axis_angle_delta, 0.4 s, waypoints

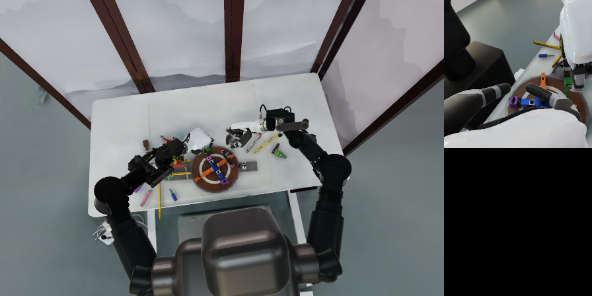R 439 -28 230, -64 64 -43, 76 60 -24, 17, tips -29 134 182, -35 168 191, -34 130 137, -57 133 135, -75 133 133. L 465 62 142, -19 -29 -94, 54 -83 14, 16, tips 46 131 180, 53 164 188, 48 129 136, 70 130 131, 89 132 128. Camera 40 19 1244, 36 -2 -93, -8 -100 -2

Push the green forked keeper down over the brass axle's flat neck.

right position: 0.1 0.0 0.1; rotation: 0.42 -0.89 -0.17 0.1; gripper: 2.2; thumb: 0.0 0.0 0.0; index: 0.0 -0.1 0.0
left position: 0.7 0.8 -1.8; rotation: 0.94 0.12 -0.31 4.1; gripper: 0.0; thumb: 0.0 0.0 0.0; index: 0.0 0.0 0.0; ring: 0.0 0.0 0.0
